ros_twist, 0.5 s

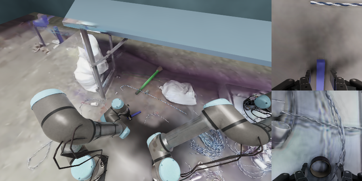R 462 -977 172, 23 -12 -97, 49 87 0, 60. L 407 10 22, 16 -26 -95, 85 53 0, 42. Camera -49 -37 979, 62 0 -78, 3 -100 2

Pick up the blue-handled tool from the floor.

right_twist: {linear: {x: -0.004, y: 0.173, z: 0.109}, angular: {x: 0.00, y: -0.05, z: 0.47}}
right_gripper: {position: 0.045}
left_twist: {linear: {x: 0.000, y: -0.001, z: 0.011}, angular: {x: 0.00, y: 0.00, z: 0.00}}
left_gripper: {position: 0.000}
